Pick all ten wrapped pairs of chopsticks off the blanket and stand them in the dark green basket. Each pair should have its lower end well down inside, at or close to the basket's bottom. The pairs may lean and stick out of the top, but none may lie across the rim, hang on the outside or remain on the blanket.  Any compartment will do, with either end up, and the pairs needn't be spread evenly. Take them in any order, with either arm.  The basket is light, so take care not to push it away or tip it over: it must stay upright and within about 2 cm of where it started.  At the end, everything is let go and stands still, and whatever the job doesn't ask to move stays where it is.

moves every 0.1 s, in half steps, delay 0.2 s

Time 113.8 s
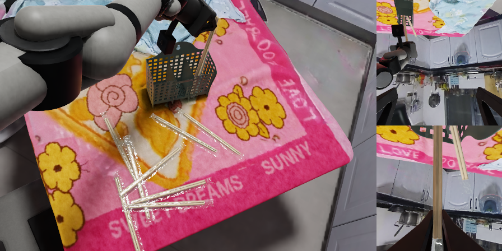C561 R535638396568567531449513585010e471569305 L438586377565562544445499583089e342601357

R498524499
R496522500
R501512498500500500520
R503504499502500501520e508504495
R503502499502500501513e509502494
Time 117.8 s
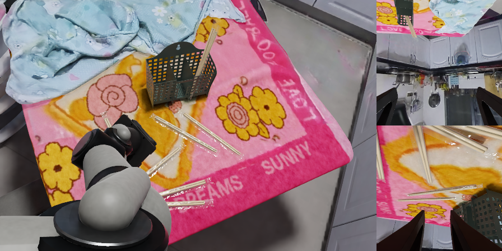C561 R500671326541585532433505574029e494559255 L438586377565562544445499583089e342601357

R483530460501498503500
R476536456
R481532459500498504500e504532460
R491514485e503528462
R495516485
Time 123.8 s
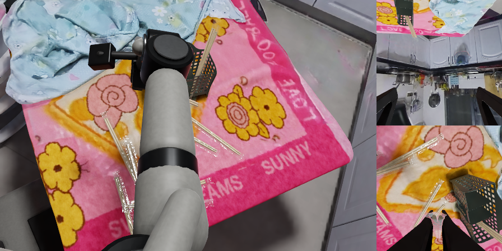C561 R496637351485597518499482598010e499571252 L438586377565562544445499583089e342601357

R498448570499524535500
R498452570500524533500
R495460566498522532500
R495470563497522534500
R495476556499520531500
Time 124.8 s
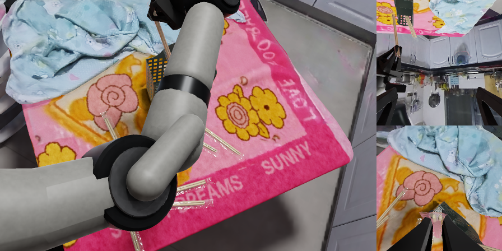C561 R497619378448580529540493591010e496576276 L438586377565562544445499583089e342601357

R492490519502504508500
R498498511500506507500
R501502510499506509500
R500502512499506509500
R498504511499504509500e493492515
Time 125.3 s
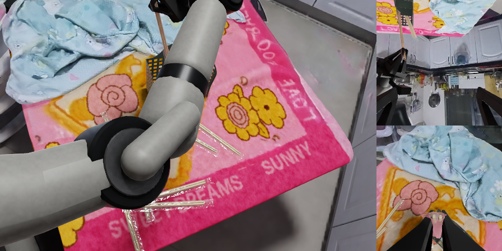C561 R498617384443575533546496589010e494576281 L438586377565562544445499583089e342601357

R497502512499504509500e493488515
R501500510498506506500
R495494511
R497496508
R500498504
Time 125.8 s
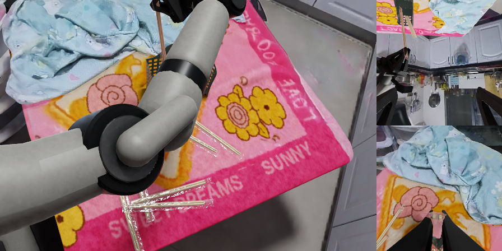C561 R498619386439571535550500587010e492576284 L438586377565562544445499583089e342601357

hold
hold
hold
hold
hold
hold
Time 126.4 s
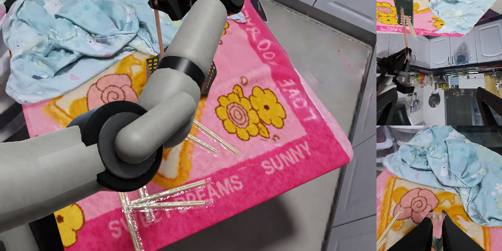C561 R497618387438571535550500587010e492576285 L438586377565562544445499583089e342601357

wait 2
R504530498501500503509
R506560494
R505560492
R504566491
R504570493
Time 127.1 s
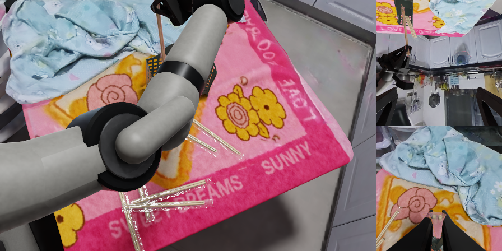C561 R499623387438570536551501586010e491577286 L438586377565562544445499583089e342601357

R502580494
R503558492
R503554495
R504562498
R499560497
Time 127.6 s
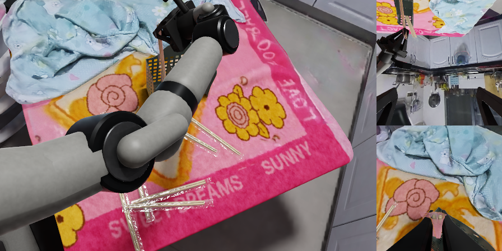C561 R501639385438570536551501586010e490584287 L438586377565562544445499583089e342601357

R493554493
R494538498
R496528500
R492522497
R492514495498498499520
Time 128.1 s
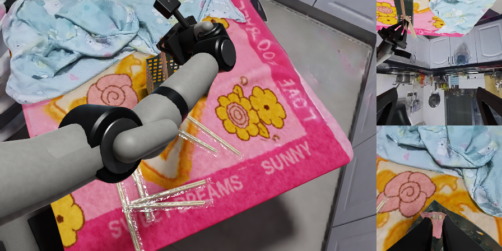C561 R503649385439570537552500585010e487587292 L438586377565562544445499583089e342601357

R493508496498498499520
R498504496500498500513
R504500498
R500506496
R499506494
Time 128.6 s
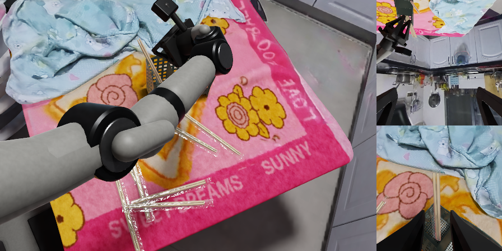C561 R502651385439570537552500586029e487588292 L438586377565562544445499583089e342601357

R496504495
R511478486498496496500
R527450480497496493500
R553458463494498484500
R560486451489498476500
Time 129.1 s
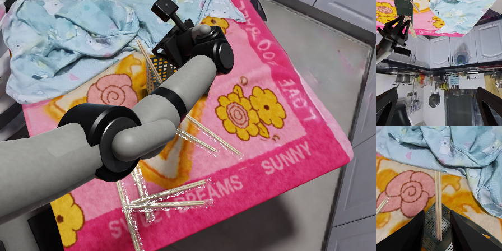C561 R502649384439571535550501586029e487587291 L438586377565562544445499583089e342601357

R552512450488498478500
R546526451490500482500
R544536450490500482500
R540538452490500482500
R542544451490500482500
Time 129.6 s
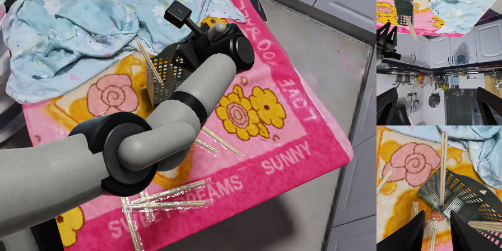C561 R514648374451582529550499587029e491582285 L438586377565562544445499583089e342601357

R542546451490498482500
R538546453491498485500
R533550452491498485500
R534556448489498483500
R531558449490498486500
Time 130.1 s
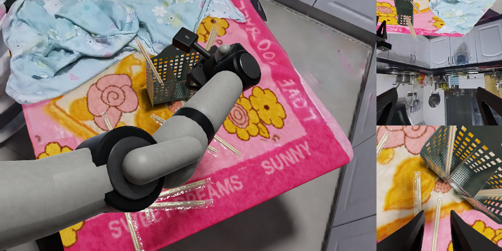C561 R524656364464590523550498587029e493582281 L438586377565562544445499583089e342601357

R530558453490498486500
R530560450488498485500
R525558454489496488500
R520558458489496488500
R520556463492498487500
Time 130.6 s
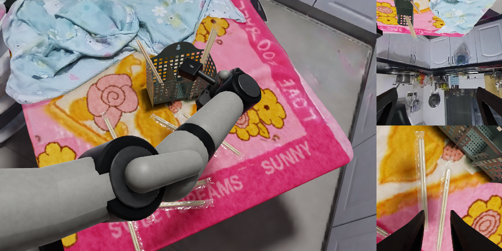C561 R533669353477596515550498587029e493585279 L438586377565562544445499583089e342601357

R512548474492498490500
R508542477493498493500
R499528487
R498524492498496496500
R500524493496496495500
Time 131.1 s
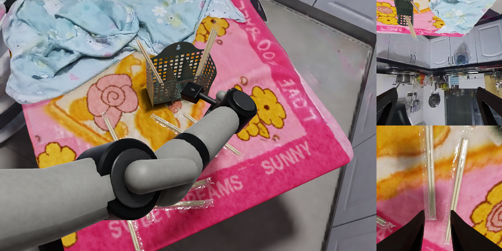C561 R539679345486599509550499587029e493588280 L438586377565562544445499583089e342601357

R498526492495496497500
R495524492497498498500
R493520493
R495518492497498498500
R498518492
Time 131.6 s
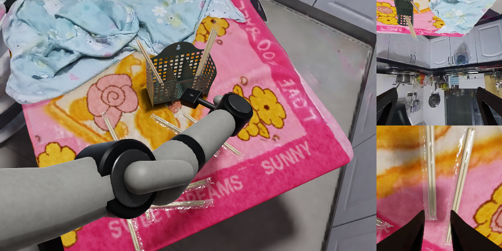C561 R540683344490599507549499587029e492590281 L438586377565562544445499583089e342601357

R498518492497498498500
R495518492
R494514494497498498500
R494512494
R495508497
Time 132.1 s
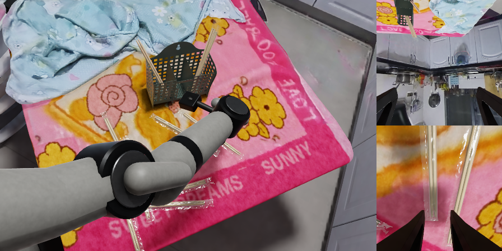C561 R541685343492600505548499588029e492591282 L438586377565562544445499583089e342601357

R497504498
R497504498
R497504498
R497506498
R497506498
R497506498
R498504496
R498506496
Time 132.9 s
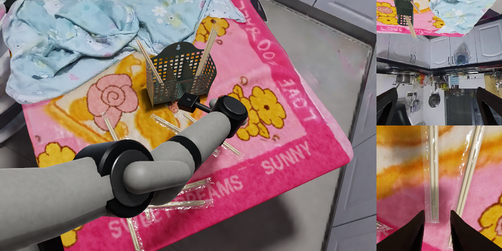C561 R540686343493600505548500588029e491591282 L438586377565562544445499583089e342601357

R498504496
R496506495
R496506495
R496506495
R498506496
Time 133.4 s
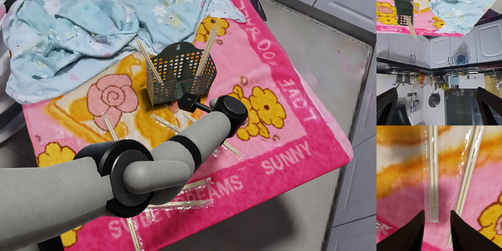C561 R540686343493600505548499588029e491591282 L438586377565562544445499583089e342601357

R491524496
R485544493
R483552494
R484544495
R487530499
R486522503
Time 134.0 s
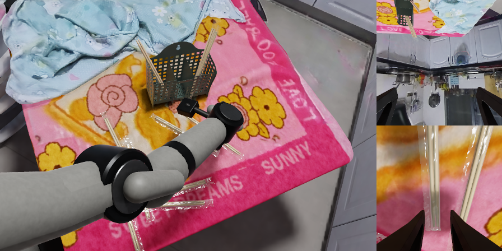C561 R541691342494600505549499587029e491595282 L438586377565562544445499583089e342601357

R490518501
R489516498
R489514498
R491512499
R493510500499498502495
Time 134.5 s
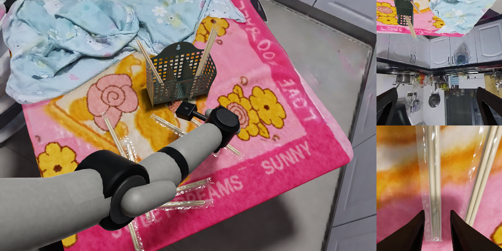C561 R540695342493600505549499587029e490601281 L438586377565562544445499583089e342601357

R491508499499498502495
R491506499499496502492
R492504497499498502492
R494504498499498502492
R494504498499498502492
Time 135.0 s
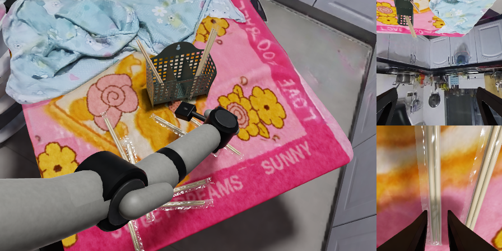C561 R540696343493600505549499587020e489603281 L438586377565562544445499583089e342601357

R498504496500498500493
R493506496499498502495
R495504497499498502495
R498504496497498501495
R496506495497498501495
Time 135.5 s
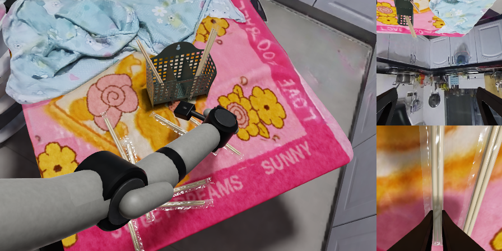C561 R539696343493600505549499587009e489602282 L438586377565562544445499583089e342601357

R492480497499498502506
R492454497
R513436501499488490500
R533428505500480478500
R517434511499472476500e521466456
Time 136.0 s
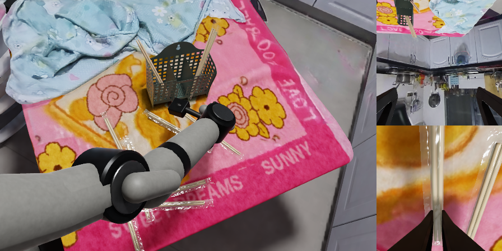C561 R536692344491599504546501589009e490596281 L438586377565562544445499583089e342601357

R502436518501470477500e523472450
R499438516502472475500
R501440510500474474500
R496438514503474473500
R490434522504472472500
